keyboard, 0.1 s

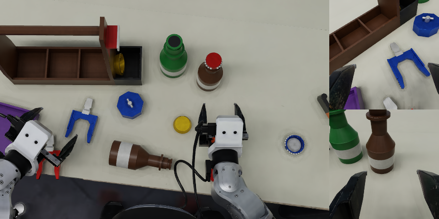R 111 900 236, -2 31 95, 100 4 1, 58. L -213 890 199, 44 51 74, 79 16 -59, 82. Camera 967, 0 97 25, 100 0 0

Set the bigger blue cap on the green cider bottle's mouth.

R> d23 f4 s13 k4 e1 z7
